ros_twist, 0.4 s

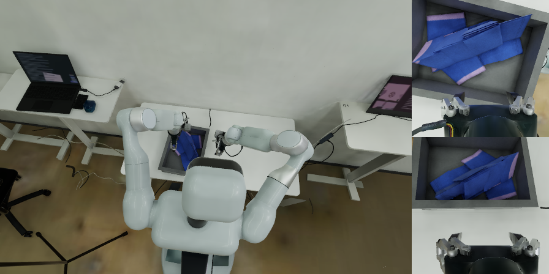R 501 -61 158, 15 31 -94, 98 -14 12, 91. L 481 213 164, -6 10 -99, -99 -14 4, 80. Camera -128 -29 1466, 47 3 -88, 11 -99 2

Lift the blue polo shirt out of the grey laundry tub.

right_twist: {linear: {x: 0.006, y: 0.000, z: -0.003}, angular: {x: -0.02, y: -0.01, z: 0.07}}
right_gripper: {position: 0.091}
left_twist: {linear: {x: 0.044, y: -0.002, z: -0.030}, angular: {x: 0.08, y: 0.17, z: -0.66}}
left_gripper: {position: 0.062}
